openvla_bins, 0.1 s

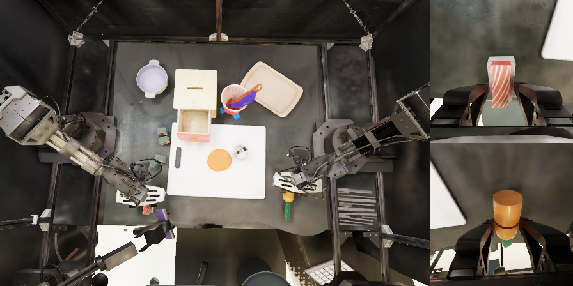R 263 172 961, -1 40 92, 99 15 -5, 34. L -237 214 956, 0 38 92, 100 -2 1, 34. Camera 1019, -1 -20 -98

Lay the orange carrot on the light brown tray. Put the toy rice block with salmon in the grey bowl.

130 122 126 128 130 134 0 128 121 123 128 128 127 0
